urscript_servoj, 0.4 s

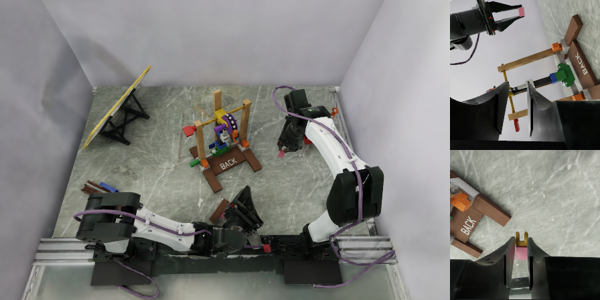R joints 12 90 76 -56 5 34, 320 -235 148, 35 -1 -94, -37 -92 -13, 17. L joints -94 98 45 31 -56 90, 133 -88 180, 79 -58 -20, 2 35 -94, 27. Camera -180 -11 963, 51 -2 -86, -1 -100 1
servoj([0.2023, 1.5703, 1.3214, -0.9773, 0.0820, 0.5949]) # right
rq_move(206) # right
servoj([-1.6470, 1.7036, 0.7928, 0.5456, -0.9711, 1.5663]) # left
rq_move(177) # left

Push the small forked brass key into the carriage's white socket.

servoj([0.3377, 1.4439, 1.2799, -0.9965, -0.0057, 0.6300]) # right
rq_move(255) # right
rq_move(174) # left
